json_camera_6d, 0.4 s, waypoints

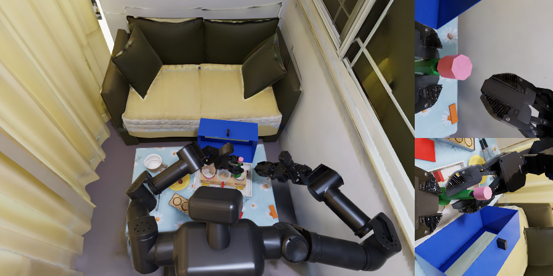R 249 148 1235, -70 -5 72, 54 -70 47, 0. L 176 149 1295, 80 30 53, 4 84 -54, 20. Camera 1392, 1 -55 -84
{"right": {"position": [0.249, 0.148, 1.235], "rotation": [-0.478, -0.710, -0.517, 0.537, -0.702, 0.468], "gripper": 0.000}, "left": {"position": [0.176, 0.149, 1.295], "rotation": [0.604, -0.454, -0.655, 0.043, 0.840, -0.542], "gripper": 0.020}}

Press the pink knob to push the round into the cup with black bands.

{"right": {"position": [0.249, 0.147, 1.235], "rotation": [-0.478, -0.710, -0.517, 0.536, -0.702, 0.468], "gripper": 0.000}, "left": {"position": [0.192, 0.144, 1.307], "rotation": [0.604, -0.451, -0.657, 0.041, 0.841, -0.539], "gripper": 0.003}}
